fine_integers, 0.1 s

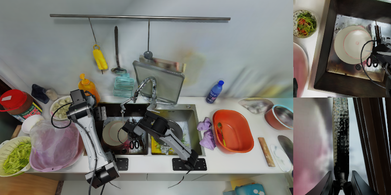R 235 119 16, 22 15 -97, 13 -98 -12, 23. L 190 305 449, 39 8 -92, 21 -98 0, 98. Camera -185 41 1178, 56 -2 -83, 0 -100 2
23456,11882,1562,-29804,-1728,-3411,2261,18967,30467,44851,-30173,-3166,-6334,9791

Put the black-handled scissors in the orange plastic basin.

23314,12059,2504,-29767,-1711,-3311,0,18984,30486,44845,-30166,-3164,-6337,9816
